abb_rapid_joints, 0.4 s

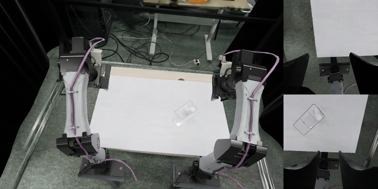R joints -9 88 107 -86 -5 -11, 281 -270 280, 40 2 -92, 4 -100 -1, 40. L joints 10 85 111 -88 6 10, 270 267 309, 47 -2 -88, -2 -100 1, 87. Camera -156 45 911, 56 3 -83, 8 -100 2
T_ROB_R: MoveAbsJ [-9.5,87.6,107.0,-86.4,-5.0,-10.9], vmax, fine, tool0;
T_ROB_R: g_MoveTo 40.4;
T_ROB_L: MoveAbsJ [10.3,84.6,110.6,-88.2,6.1,9.5], vmax, fine, tool0;
T_ROB_L: g_MoveTo 87.0;

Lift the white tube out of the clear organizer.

T_ROB_R: MoveAbsJ [-2.1,94.4,103.8,-83.1,-2.7,-16.3], vmax, fine, tool0;
T_ROB_R: g_MoveTo 30.5;
